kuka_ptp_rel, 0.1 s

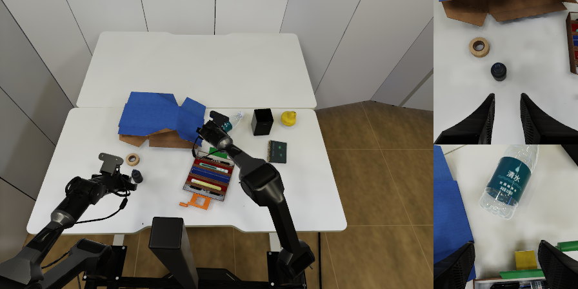R joints 36 133 -110 -26 55 71, 476 -46 87, 49 -9 -87, -35 -93 -10, 67. L joints -14 54 -32 3 37 -3, 236 258 167, 56 -11 -82, -20 -98 -1, 26. Camera -144 -48 997, 54 0 -84, 4 -100 3

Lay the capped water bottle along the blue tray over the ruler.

R: PTP_REL {A1 -0.61, A2 0.67, A3 -0.61, A4 -1.10, A5 -0.51, A6 3.75}
R: GRIP(74.1)
L: GRIP(26.9)
